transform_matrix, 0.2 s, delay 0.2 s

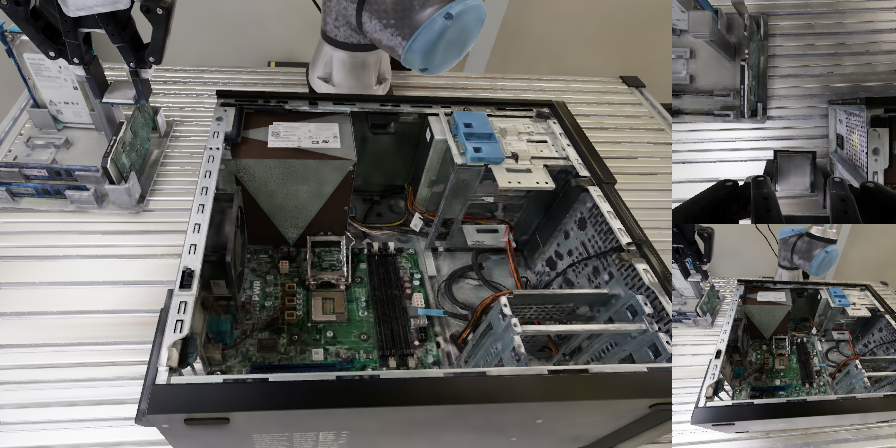R 326 -282 214, -5 1 -100, 9 100 0, 37. Camera 719 -130 462, -64 12 -76, 10 99 7
matrix: -0.995 0.088 -0.050 0.326 0.088 0.996 0.007 -0.282 0.051 0.002 -0.999 0.214; gripper: 0.037

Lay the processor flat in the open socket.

matrix: -0.997 0.056 -0.046 0.393 0.055 0.998 0.004 -0.188 0.046 0.001 -0.999 0.222; gripper: 0.000
